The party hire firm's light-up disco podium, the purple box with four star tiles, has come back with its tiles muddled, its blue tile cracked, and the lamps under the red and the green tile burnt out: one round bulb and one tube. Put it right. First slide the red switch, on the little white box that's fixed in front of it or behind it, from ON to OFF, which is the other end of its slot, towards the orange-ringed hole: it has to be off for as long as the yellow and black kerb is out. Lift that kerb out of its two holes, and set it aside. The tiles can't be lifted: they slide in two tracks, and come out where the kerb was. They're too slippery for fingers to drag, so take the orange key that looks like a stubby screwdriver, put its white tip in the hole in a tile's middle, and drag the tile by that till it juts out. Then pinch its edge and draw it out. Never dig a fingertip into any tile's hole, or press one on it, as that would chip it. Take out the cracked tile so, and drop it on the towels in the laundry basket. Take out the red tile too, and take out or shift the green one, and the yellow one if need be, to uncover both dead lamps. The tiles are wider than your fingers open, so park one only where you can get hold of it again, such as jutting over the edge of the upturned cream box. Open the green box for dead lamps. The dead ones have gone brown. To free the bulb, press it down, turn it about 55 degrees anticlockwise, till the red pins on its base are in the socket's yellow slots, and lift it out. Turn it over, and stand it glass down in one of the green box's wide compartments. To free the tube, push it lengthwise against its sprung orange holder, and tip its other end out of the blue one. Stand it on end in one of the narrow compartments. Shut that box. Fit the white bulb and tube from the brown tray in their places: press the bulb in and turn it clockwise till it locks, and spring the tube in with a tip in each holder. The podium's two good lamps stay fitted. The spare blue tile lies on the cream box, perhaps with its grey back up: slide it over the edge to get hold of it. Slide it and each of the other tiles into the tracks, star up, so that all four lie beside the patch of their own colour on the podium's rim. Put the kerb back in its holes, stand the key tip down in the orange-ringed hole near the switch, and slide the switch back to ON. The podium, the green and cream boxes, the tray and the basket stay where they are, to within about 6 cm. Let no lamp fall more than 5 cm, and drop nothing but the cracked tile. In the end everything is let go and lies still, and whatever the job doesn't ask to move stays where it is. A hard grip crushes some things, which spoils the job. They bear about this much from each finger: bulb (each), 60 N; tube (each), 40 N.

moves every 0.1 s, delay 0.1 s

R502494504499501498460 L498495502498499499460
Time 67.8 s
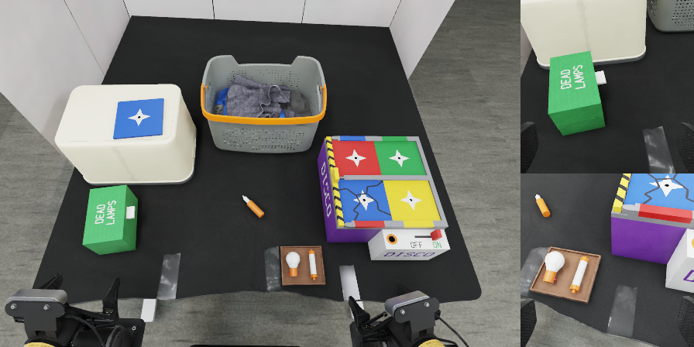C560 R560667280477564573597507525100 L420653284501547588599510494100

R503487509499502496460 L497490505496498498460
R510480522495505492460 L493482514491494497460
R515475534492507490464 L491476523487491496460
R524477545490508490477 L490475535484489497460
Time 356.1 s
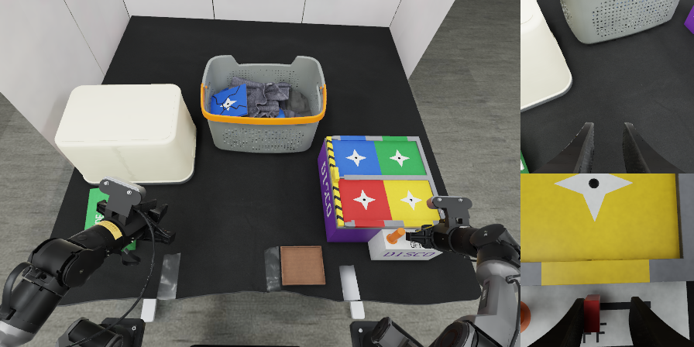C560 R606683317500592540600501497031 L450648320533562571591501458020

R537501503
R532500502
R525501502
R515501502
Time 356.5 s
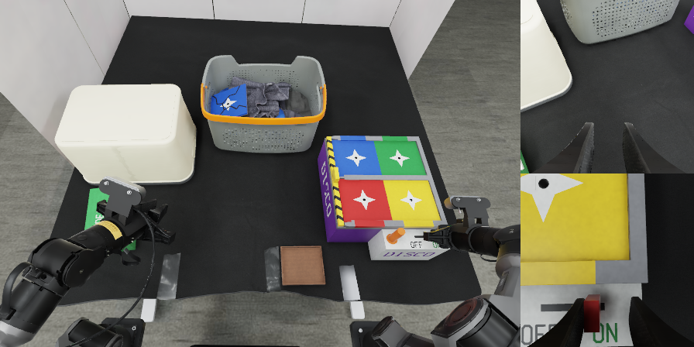C560 R615683317499592539600502498031 L450648320533562571591501458020

R510501502
R510500502
R510500501
R509500502500501497500
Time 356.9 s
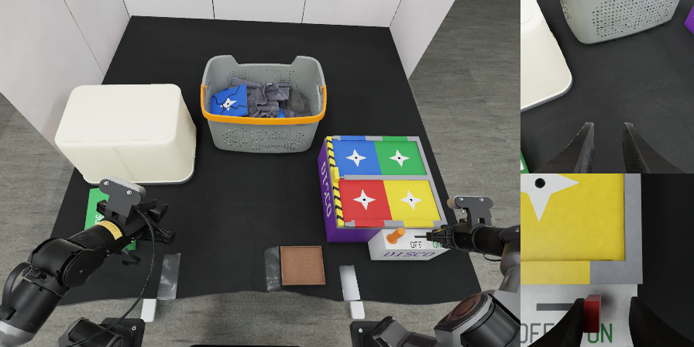C560 R615683317496592539600504499031 L450648320533562571591501458020

R508500502500501497500
R501500501501502497500
R495500501501501497500
R492500501501501497500
R490499500
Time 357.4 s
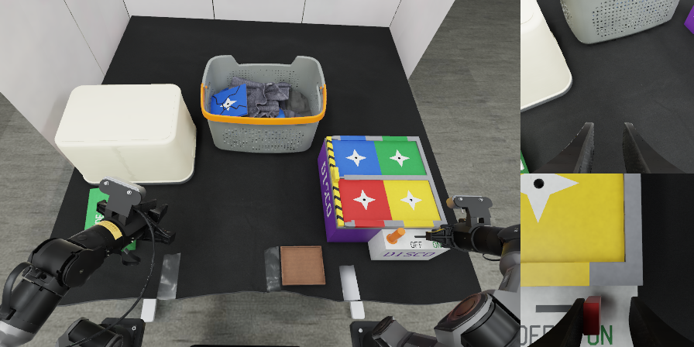C560 R615683317498592539600503499031 L450648320533562571591501458020

R491492497
R491484495
R491474493
R491466491
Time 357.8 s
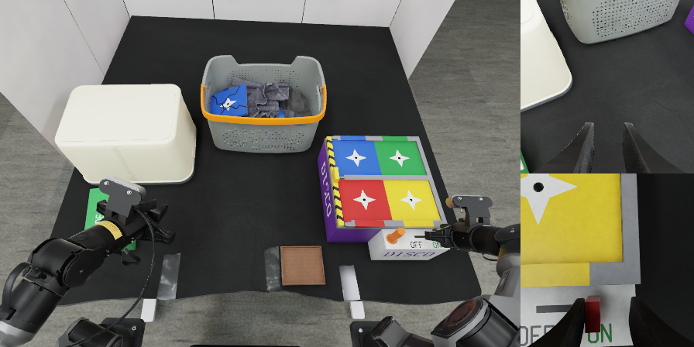C560 R616681317501592540600500497031 L450648320533562571591501458020

R491471491
R489481491
R487492493498499503500
R488496494498499503500
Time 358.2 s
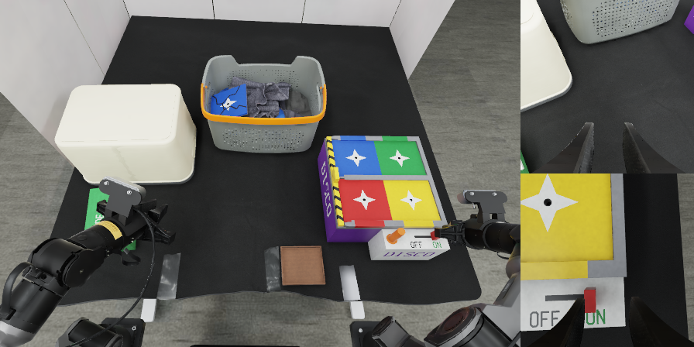C560 R616673316502591540600499496031 L450648320533562571591501458020

R488498495498498502500
R488498496498498502500
R488498496498498502500
R488498496498498503500
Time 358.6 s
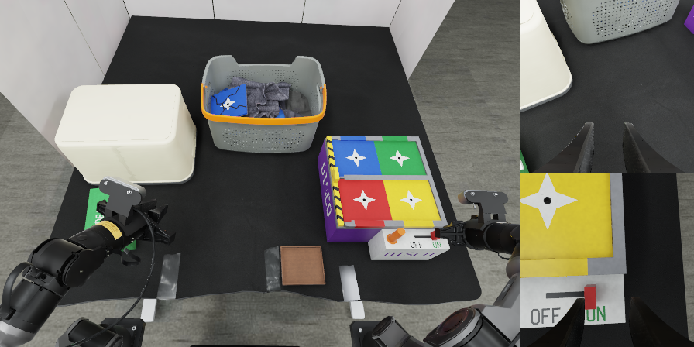C560 R617672316503592540600499495031 L450648320533562571591501458020

R490499497499498502500
R493499498
R496500499
R498501500
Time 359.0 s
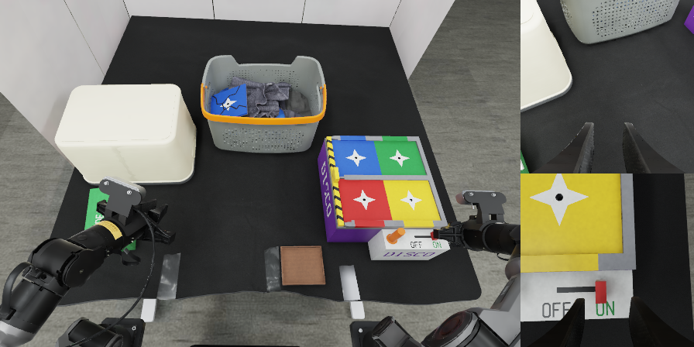C560 R614672315501592539600500497031 L450648320533562571591501458020

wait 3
R496496500501503498500
R493491501503507496500
R489478504510515492500
R486467507516522489500
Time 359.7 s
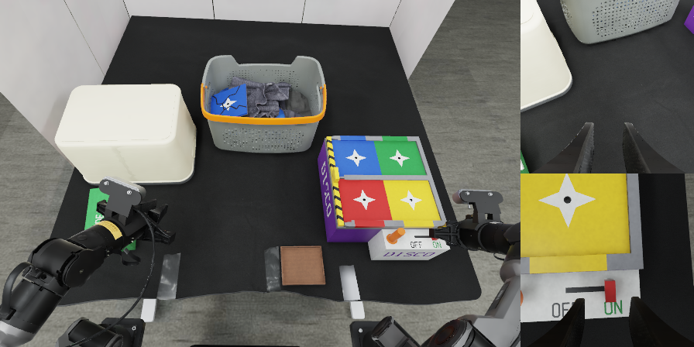C560 R611670315504591540600499493031 L450648320533562571591501458020

R482457509525525492500
R480452509531526495500
R483458508530520499500
R486465508527515502500
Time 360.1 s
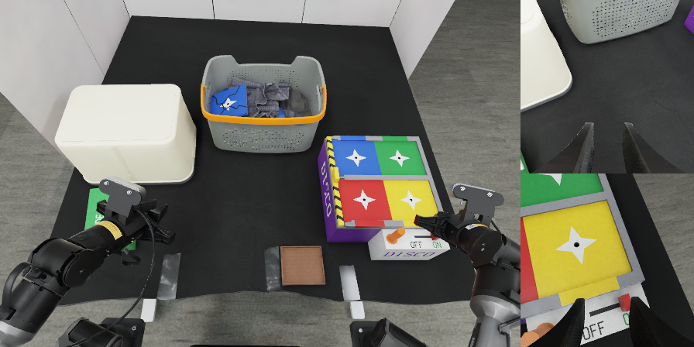C560 R604657318525578558594495467031 L450648320533562571591501458020

R493478506517508501500
R498488505510504501500
R502494504505502499500
R502496503503501499500
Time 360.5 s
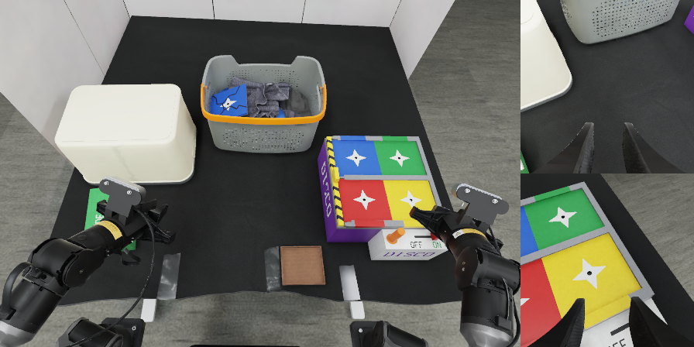C560 R601650319530567568591503458031 L450648320533562571591501458020

R502496503
R502496503
R502496502
R501497501
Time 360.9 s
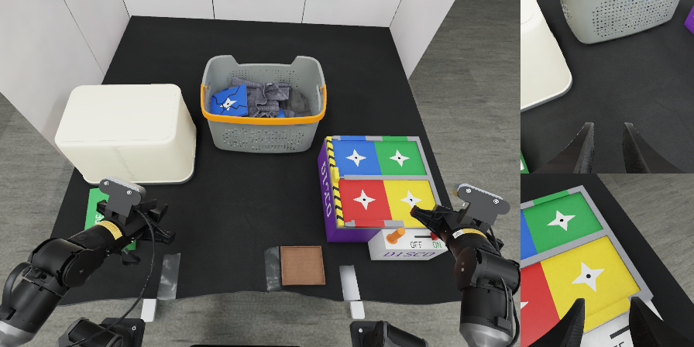C560 R602650320531566568590503457031 L450648320533562571591501458020

hold
hold
hold
hold
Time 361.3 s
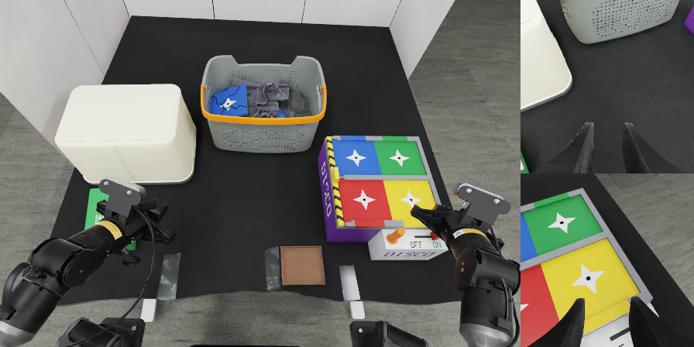C560 R602649320531566569590503457031 L450648320533562571591501458020

hold
hold
hold
hold
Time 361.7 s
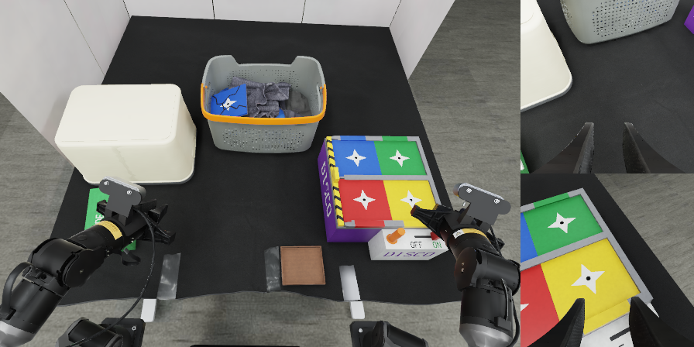C560 R602649320531566569590503457031 L450648320533562571591501458020

hold
hold
hold
hold
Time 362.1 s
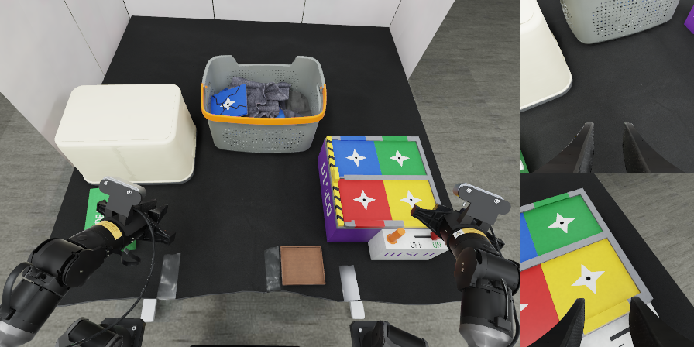C560 R602649320531566569590503457031 L450648320533562571591501458020

done
